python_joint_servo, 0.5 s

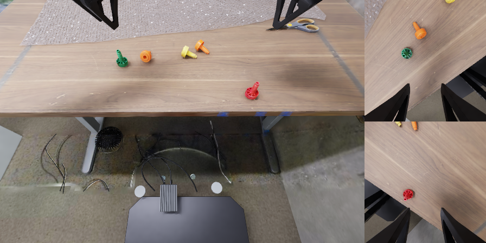R joints -93 46 83 -103 -91 -18 88, 570 -189 171, 14 12 -98, 64 -77 0, 44. L joints 91 -45 -81 103 90 18 -89, 572 184 169, 14 -12 -98, -64 -77 0, 44. Torso joints 100. Base. Camera 216 26 356, 50 0 -87, 0 -100 0
right.servo_j([-1.617, 0.807, 1.445, -1.802, -1.590, -0.309, 1.538])
right.gripper.move(0.044)
left.servo_j([1.594, -0.788, -1.421, 1.789, 1.577, 0.306, -1.554])
left.gripper.move(0.044)
torso.move(0.100)
base.move(0.000, 0.000, 0.000)

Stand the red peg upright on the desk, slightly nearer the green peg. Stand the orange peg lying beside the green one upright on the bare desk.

right.gripper.move(0.043)
base.move(0.025, 0.000, 0.000)
